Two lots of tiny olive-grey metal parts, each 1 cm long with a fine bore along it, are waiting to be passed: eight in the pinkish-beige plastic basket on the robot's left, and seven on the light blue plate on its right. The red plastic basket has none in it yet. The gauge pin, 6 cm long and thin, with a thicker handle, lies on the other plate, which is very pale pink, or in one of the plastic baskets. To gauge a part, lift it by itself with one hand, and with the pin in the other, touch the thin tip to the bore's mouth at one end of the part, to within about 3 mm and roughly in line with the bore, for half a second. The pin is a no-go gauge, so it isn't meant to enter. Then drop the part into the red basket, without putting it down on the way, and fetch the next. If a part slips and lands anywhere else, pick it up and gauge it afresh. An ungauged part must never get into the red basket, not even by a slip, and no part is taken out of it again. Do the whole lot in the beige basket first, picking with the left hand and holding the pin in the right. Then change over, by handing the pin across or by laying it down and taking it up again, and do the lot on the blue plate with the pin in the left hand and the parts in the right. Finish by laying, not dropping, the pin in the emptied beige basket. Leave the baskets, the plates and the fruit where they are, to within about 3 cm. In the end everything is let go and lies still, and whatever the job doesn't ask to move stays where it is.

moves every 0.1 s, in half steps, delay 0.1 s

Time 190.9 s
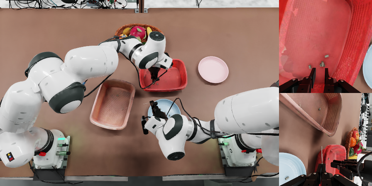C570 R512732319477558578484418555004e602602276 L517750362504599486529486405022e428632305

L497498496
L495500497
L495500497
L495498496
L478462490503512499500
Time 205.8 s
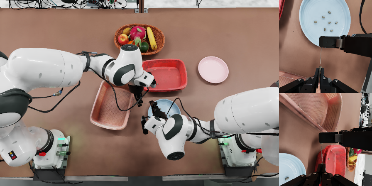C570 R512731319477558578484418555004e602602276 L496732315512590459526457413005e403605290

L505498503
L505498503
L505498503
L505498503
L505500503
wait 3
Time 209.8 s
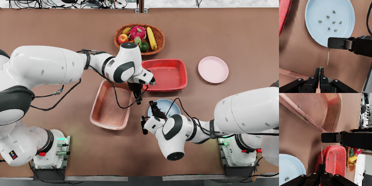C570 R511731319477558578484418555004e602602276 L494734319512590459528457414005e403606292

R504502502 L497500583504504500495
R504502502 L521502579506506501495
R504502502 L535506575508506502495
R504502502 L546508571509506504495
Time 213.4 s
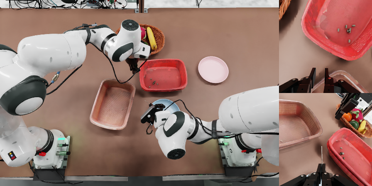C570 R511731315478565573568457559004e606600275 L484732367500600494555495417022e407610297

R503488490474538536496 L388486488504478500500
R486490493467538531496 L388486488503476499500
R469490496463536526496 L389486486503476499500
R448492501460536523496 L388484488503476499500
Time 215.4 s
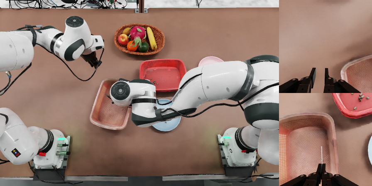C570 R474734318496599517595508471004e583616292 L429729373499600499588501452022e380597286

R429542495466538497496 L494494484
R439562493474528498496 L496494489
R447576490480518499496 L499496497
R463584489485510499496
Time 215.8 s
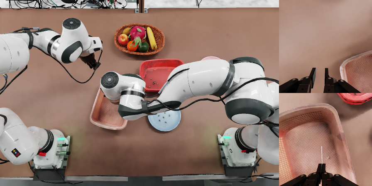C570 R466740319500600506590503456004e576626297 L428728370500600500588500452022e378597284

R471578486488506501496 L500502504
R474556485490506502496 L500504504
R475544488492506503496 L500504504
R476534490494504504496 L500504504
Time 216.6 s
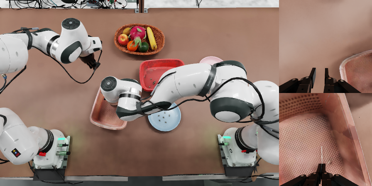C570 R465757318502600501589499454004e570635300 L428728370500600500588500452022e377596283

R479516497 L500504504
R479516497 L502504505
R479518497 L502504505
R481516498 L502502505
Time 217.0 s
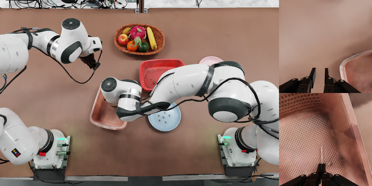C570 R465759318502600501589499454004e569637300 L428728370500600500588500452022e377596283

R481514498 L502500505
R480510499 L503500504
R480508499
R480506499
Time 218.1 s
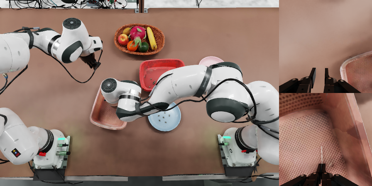C570 R463761318501600501588499453004e568639300 L428728370500600500588500452022e378597284

R492502498
R497500496
hold
R502498496
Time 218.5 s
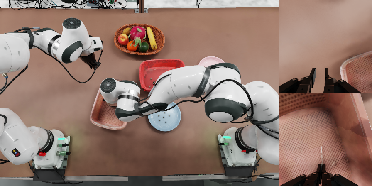C570 R462762318501600501588500452004e567640300 L428728370500600500588500452022e378597284

hold
hold
hold
hold
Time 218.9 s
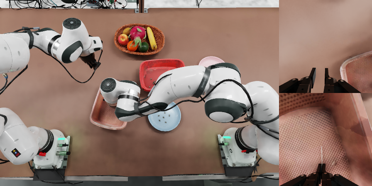C570 R462762318500600500588500452004e567640300 L428728370500600500588500452022e378597284

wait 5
R504500502
R504500502
R504500502
R504500502
R504500502
R504500502
hold
R504500502500500500514
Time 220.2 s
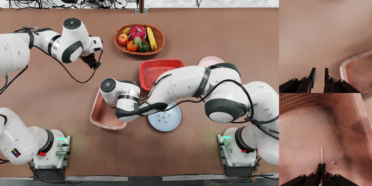C570 R462762317500600500588500452004e567640300 L428728370500600500588500452022e378597284

R504500502500500500510
R504500502500500500510
hold
R499496497
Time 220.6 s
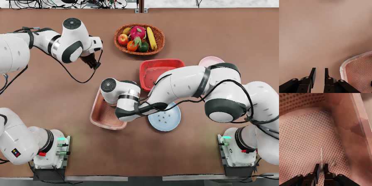C570 R462762318501600500588499452014e567640300 L428728370500600500588500452022e378597284

R499496497
R499496497
R499496497
R499496497
R499496497
R504468497500496500507
R506438496500494500507
R511416496500492500507
R526402497499488497500
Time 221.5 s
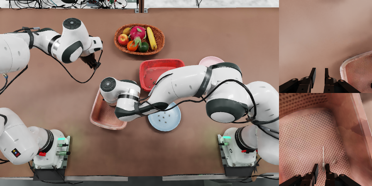C570 R461758318499600501589501454021e569638300 L428729370500600500588500452022e378597284

R539400497499482497500
R547406499497480496500
R561418498497472496500
R573428496498464495500
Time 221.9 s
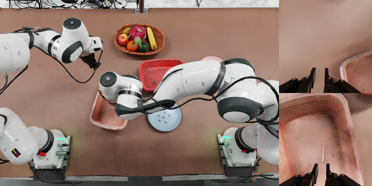C570 R464743318498600501593502462021e574629298 L428729370500600500588500452022e378597284

R579446494500456496500
R580458492500452496500
R582472491500450496500
R580480490499450497500
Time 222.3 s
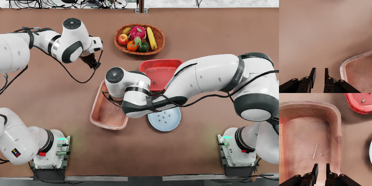C570 R473735317499600501599501484021e582620298 L428729370500600500588500452022e378597284

R582486491498448499500 L514502476
R580488492499448502500 L529504450
R581488493499448502500 L542506427
R581488493501448503500 L549504417
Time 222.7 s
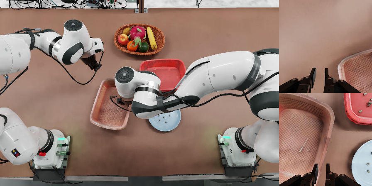C570 R485734315501600500599499512021e590613296 L430729367499600499588500453022e378596283

R582486491501448503500 L549504417
R580484492501448503500 L547504421
R580484492501448503500 L546504424
R579482494501448503500 L546506424
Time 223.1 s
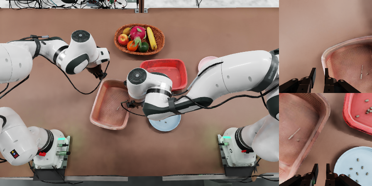C570 R497733313501600499592499538021e598607293 L438731354499600498588500453022e377596279

R577482493503448504500 L546506424
R576482495503448504500 L546506424
R576482495503448504500 L547506423
R574480494503448504500 L548504423
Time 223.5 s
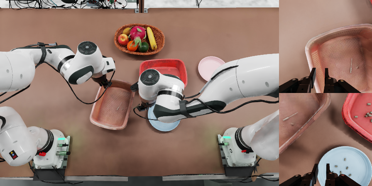C570 R509733312502600499578500562021e605602288 L445732342499600498588500453022e377595276

R573480496503448504500 L548504423
R573478496505448504500 L549504422
R572478495505448504500 L550510424
R571478497505448504500 L550516424
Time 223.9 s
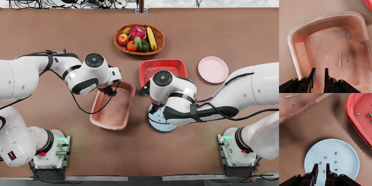C570 R521732310502600498559501581021e613599281 L452733330498600499588501452022e377595274

R571478497505448504500 L545532431
R567478499505450504500 L540544440
R547478503506462505500 L531544459
R538478503506468505500 L525554476
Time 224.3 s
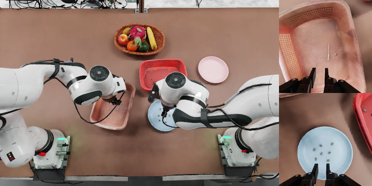C570 R533732308502600498536501593021e620596272 L457736319499600500588501452022e379595272

R529478501505470504500 L521558488
R523480498502472505500 L519560494
R519480498502474505500 L517556493
R508480497502482505500 L516544494
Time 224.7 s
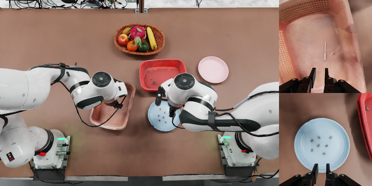C570 R540731308502600499522500598021e625596266 L459742316500600500588500453022e383596274

R504480497503484504500 L515538496
R499480497503486504500 L513532500
R500482496502486505500 L513532500
R502482496502486505500 L513532502
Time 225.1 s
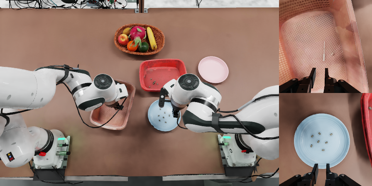C570 R543731308502600500514500599021e627596264 L459746316500600499588500453022e386597277

R502482496502486505500 L513534502
R501480498502486505500 L513534502
R495480497502490505500 L513530502
R489480499502492505500 L511524501
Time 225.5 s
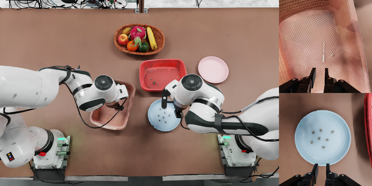C570 R546731308502600499509500600021e629596262 L459749315500600499588500453022e388597278

R486482497503496504500 L512518503
R483482498 L512514503
R483482498 L512512503
R483482498 L512512503
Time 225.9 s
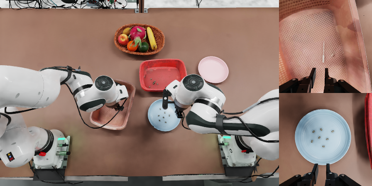C570 R546731308502600500507500600021e630596261 L459750315500600499588500453022e389598279

R483484498 L510512503
R487486500 L509510504
R490492502 L506508505
R495496502 L504502506
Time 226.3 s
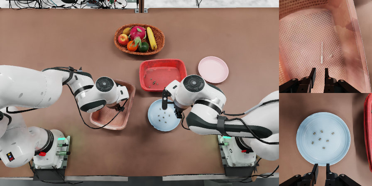C570 R545729307500600501506499600021e631596260 L460751315500600500588500452022e391598279

L502500505
L498498504
L496496503
R501504498 L497498501
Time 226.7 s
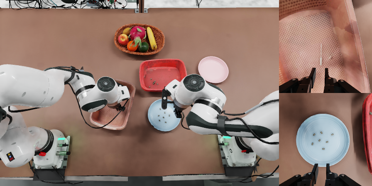C570 R544728308499600501506499600021e631596260 L461752316500600500588500452022e392599280

R501504498 L498498499
L498498499
L498498499
L498498499
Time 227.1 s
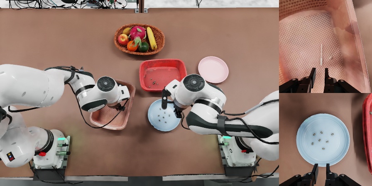C570 R544728308500600501506499600021e631596260 L461752316500600500588500452022e392599280

L498498499
L498498499
L498498499
L498498499
L498498499
L498498499
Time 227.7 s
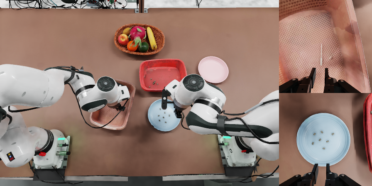C570 R544728307500600501506499600021e631596260 L461752316500600500588500452022e392599280

L498498499
L498498499
L498498499
L498498499
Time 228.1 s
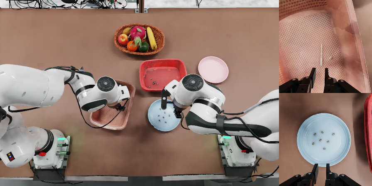C570 R544729307500600500506500600021e630596261 L461752316500600500588500452022e392599280

L500514504
L504528511
L504532511
L508542511
L510546512
L511542510
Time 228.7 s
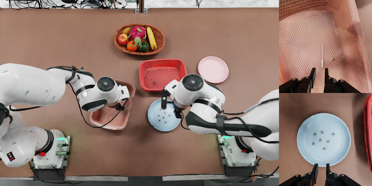C570 R544729307500600500506500600021e630596261 L460754317500600500588500452022e393599281

L513540511
L513536511
L513530511
L510530512
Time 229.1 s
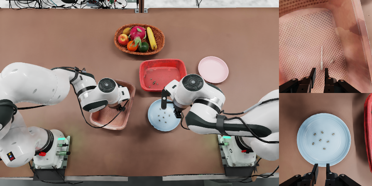C570 R544729307500600500506500600021e630596261 L461757317500600500588500452022e397601284

L510530512
L508528511
L508526511
L508522511
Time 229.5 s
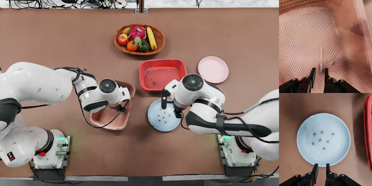C570 R544729307500600500507500600021e630596261 L461759317500600500588500452022e398602285

L508520511
L508520511
L508520511
L506518510
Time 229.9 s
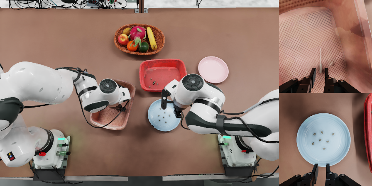C570 R544729308500600500507500600021e630596261 L461760317500600500588500452022e399602285

L505516507
L505514507
L504512506
L504510506
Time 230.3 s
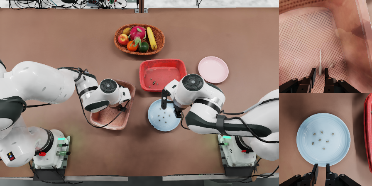C570 R544729308500600500506500600021e630596261 L462762318500600500588500452022e400603286

L504508502
L503504499
hold
hold
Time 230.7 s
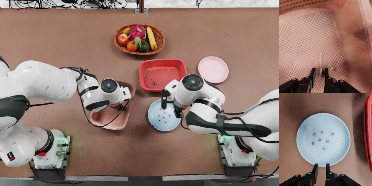C570 R544729308500600500506500600021e630596261 L462763318500600500588500453022e402604287

hold
L502498496
L502496496
L502496496500500500478
L502496496500500500478
L502496496500500500478
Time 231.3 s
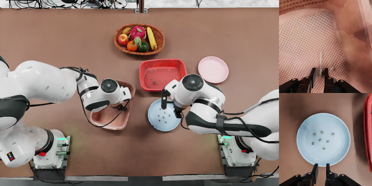C570 R544729308500600500506500600021e630596261 L462763318500600500588500452014e402604287

L498498499500500500494
hold
L497498501
L497498501
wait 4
R490518484500510500500 L497468501504506500496
R481540466500522500500 L497438501510510503496
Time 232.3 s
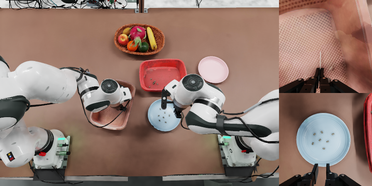C570 R544729308500600501507499600021e630596261 L462763318500600500588500452004e401603287

R483540467500520500500 L497438501510510503496
R478558458497524501500 L493434497518516504496
R475568455496528500500 L489440495526526506496
R473584456494530499500 L486446493533532509496
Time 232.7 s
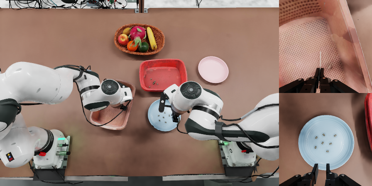C570 R541732303499600503519497598021e628596262 L464756320499600507584504446004e398601284

R474596454492530498500 L485448490535534510496
R479606465492522498500 L486446493536536513496
R485614475492512498500 L486444497537536516496
R491606482489506499500 L485440499538534518496
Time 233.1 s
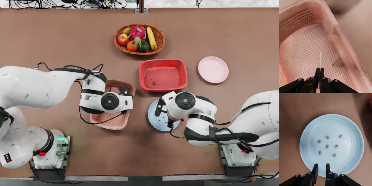C570 R538742298500600505531496595021e620597269 L464750319497597525572519433004e393599279

R494598484489504499500 L487438498538534518496
R494572484489502499500 L493438497537534520496
R495546488491502500500 L495440496539534521496
R493526492492500498500 L498444495540534524496
